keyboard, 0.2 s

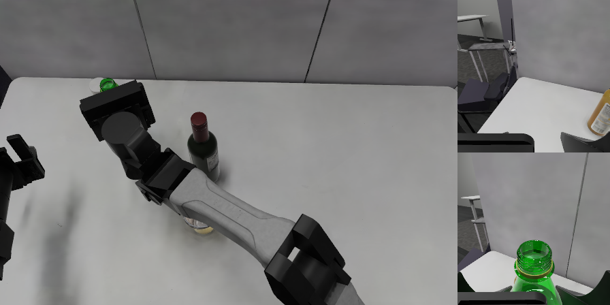R -228 606 426, -44 8 89, 90 1 44, 60. L -426 642 328, -28 28 92, 96 0 29, 74. Camera 796, -1 89 47, 100 1 0

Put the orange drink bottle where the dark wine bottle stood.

R> a3 w3 x4 L> x1
